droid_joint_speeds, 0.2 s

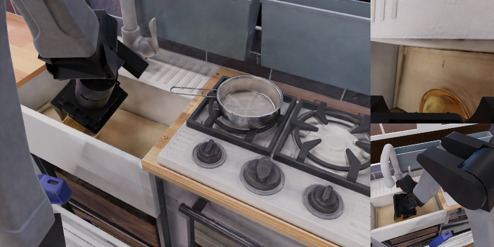R joints 30 117 47 12 -22 34, 276 257 -76, 25 57 -79, 10 -82 -56, 45. Camera 11 -155 351, 61 37 -70, 50 -87 -3

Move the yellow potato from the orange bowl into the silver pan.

[-0.03, 0.05, 0.04, 0.01, -0.05, -0.02, 0.46]
